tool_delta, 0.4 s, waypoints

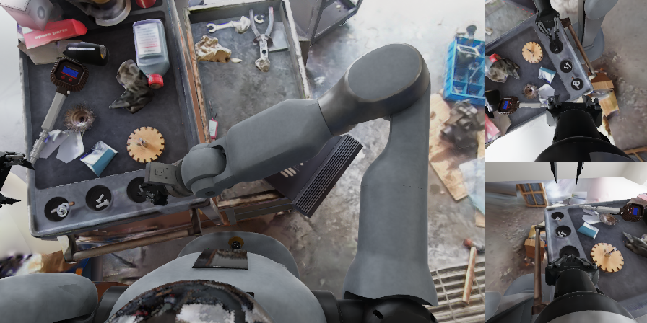R -257 871 148, -64 77 1, 2 0 100, 14. L -474 739 140, 0 100 0, -28 0 -96, 70. Camera 868, 0 97 25, 100 0 0

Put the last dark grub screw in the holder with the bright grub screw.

R515500482500500500501 L500500500500500500501
